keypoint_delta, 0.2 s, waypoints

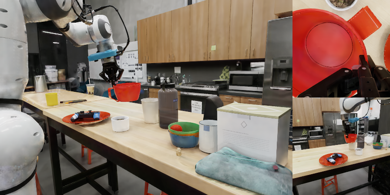R -164 91 976, 15 99 -1, -97 15 20, 5. Camera 282, -1 15 99, 100 4 0

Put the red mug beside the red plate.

R483500530492502503500500496
